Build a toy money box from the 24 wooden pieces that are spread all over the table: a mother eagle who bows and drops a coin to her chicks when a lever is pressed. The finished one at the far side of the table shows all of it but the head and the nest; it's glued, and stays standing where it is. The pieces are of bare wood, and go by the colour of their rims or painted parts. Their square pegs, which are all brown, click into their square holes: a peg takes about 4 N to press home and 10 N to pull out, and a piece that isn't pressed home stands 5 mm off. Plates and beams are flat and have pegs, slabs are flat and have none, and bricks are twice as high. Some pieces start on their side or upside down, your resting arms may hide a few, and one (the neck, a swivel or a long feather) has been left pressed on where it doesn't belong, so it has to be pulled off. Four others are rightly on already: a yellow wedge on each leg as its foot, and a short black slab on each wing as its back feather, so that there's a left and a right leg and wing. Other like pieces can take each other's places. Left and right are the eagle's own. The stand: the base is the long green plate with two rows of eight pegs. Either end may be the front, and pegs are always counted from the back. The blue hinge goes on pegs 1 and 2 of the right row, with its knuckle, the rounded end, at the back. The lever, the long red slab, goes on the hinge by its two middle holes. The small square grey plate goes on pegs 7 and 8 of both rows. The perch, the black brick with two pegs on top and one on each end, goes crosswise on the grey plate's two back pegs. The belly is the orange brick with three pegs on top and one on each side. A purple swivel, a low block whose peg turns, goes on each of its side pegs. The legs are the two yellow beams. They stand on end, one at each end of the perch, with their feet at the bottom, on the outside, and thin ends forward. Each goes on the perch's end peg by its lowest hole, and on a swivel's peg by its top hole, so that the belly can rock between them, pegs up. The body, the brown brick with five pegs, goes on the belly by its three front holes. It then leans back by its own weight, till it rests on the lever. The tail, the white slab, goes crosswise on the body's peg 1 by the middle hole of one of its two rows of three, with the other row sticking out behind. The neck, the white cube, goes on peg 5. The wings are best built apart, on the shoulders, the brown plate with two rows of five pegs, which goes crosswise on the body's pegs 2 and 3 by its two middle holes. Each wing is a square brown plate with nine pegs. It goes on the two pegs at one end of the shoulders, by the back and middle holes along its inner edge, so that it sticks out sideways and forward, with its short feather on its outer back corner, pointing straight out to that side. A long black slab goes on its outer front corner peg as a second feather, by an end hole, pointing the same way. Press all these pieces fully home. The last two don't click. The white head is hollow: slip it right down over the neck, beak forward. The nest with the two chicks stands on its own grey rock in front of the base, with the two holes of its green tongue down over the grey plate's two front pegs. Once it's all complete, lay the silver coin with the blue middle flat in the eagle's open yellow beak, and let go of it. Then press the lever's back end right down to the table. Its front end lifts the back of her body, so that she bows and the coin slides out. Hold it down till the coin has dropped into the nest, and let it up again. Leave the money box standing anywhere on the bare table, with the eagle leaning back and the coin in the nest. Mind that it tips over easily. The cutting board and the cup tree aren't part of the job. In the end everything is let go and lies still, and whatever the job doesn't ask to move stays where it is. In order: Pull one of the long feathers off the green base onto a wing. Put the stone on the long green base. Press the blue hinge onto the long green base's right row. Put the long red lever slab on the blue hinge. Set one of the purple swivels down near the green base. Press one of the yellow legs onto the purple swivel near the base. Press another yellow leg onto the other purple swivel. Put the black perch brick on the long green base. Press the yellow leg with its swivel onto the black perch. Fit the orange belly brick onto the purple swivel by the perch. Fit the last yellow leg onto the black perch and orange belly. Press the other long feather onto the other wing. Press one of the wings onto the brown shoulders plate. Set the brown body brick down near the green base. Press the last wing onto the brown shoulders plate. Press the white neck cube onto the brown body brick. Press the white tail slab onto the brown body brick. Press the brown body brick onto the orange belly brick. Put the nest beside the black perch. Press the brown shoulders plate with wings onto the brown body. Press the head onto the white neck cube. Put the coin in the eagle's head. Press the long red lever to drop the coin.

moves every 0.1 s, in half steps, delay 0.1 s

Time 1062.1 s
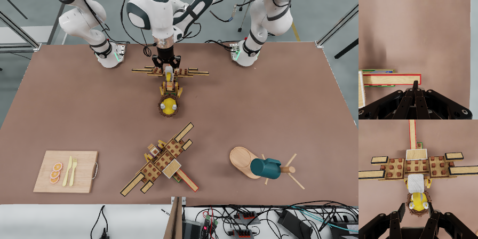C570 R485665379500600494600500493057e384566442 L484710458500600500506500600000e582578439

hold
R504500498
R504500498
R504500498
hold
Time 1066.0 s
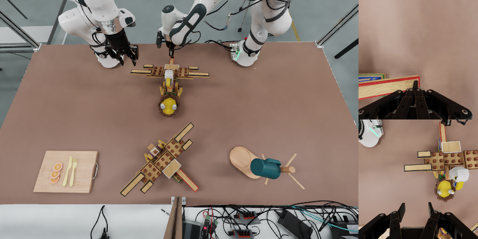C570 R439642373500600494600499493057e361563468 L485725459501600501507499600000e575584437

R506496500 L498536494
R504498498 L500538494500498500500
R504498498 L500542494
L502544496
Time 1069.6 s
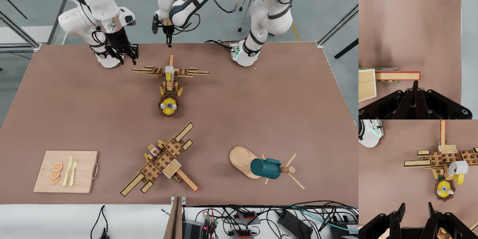C570 R440642373500600494600499493057e361563468 L483698458499600499506501600000e587574443

L516498499
L514498499
L512498499
L510498499
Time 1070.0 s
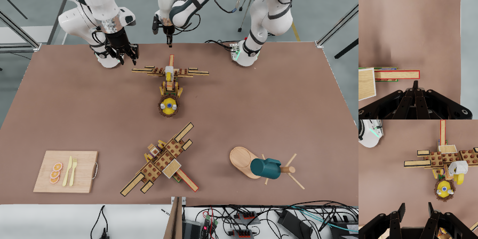C570 R440642373500600494600499493057e361563468 L484698458500600501506499600000e587574443

L506498498
L504496500
L502494500
L500494498
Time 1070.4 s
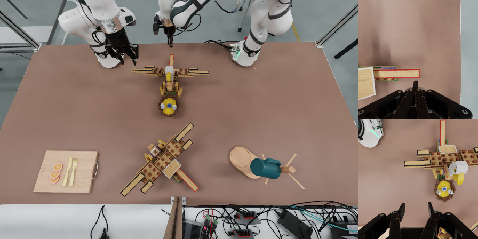C570 R440642373500600494600499493057e361563468 L485699458501600501507499600000e588574442

L500496498
hold
hold
hold
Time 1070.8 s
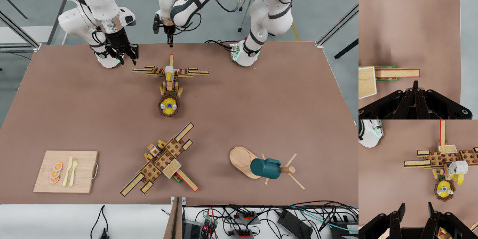C570 R440642373500600494600499493057e361563468 L485698458500600500507500600000e589573443

hold
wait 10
L500482504500498502540
L502464504500498502540
L502444504500500502540
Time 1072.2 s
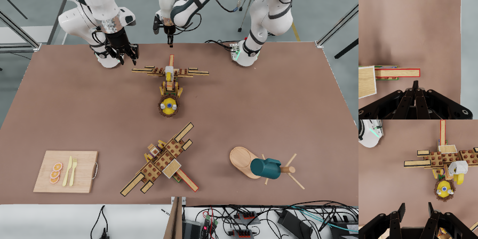C570 R440642373500600494600499493057e361563468 L485697458501600501506499600008e589573443

L502428502498500502540
L506438500498502500531
L506456498498502500518
L506474498498502498505
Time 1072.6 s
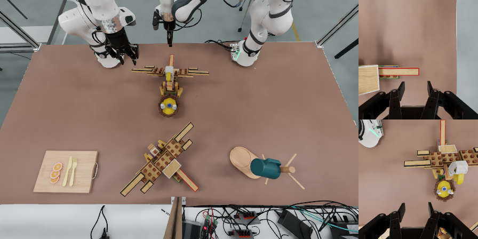C570 R440642373500600494600499493057e361563468 L485691459499600501505499600057e592571445

L504488498
L506496498
L504496500
L502494500
